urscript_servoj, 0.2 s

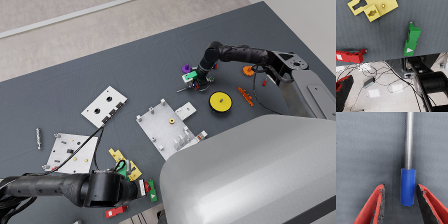R joints 24 148 -107 -2 -67 -49, 530 -236 21, 1 23 -97, 100 -2 1, 31. L joints -35 134 -20 3 87 -105, 173 196 174, -12 -6 -99, -15 -99 8, 99. Camera 169 76 773, 34 -15 -93, -40 -91 0
servoj([0.4147, 2.5803, -1.8676, -0.0352, -1.1706, -0.8522]) # right
rq_move(175) # right
servoj([-0.6114, 2.3315, -0.3437, 0.0448, 1.5205, -1.8372]) # left
rq_move(0) # left

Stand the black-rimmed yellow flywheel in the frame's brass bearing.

servoj([0.4822, 2.5095, -1.7530, -0.0171, -1.2123, -0.7961]) # right
rq_move(173) # right
